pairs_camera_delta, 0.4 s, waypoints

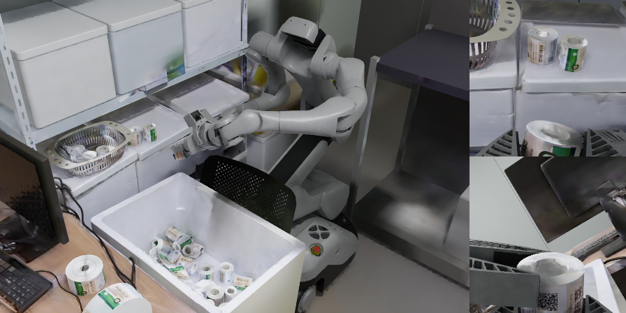R -188 -9 1803, -53 44 -72, -74 18 65, 49. L -192 -40 1786, -52 12 84, 73 -46 51, 51. Camera 1381, 0 -83 -56

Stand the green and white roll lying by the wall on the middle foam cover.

R: position x=+1 y=+0 z=-1 rotation rx=-0.1 ry=-0.1 rz=+0.0 grip=-6 | L: position x=+3 y=-1 z=-4 rotation rx=+0.1 ry=+0.0 rz=-0.1 grip=+9
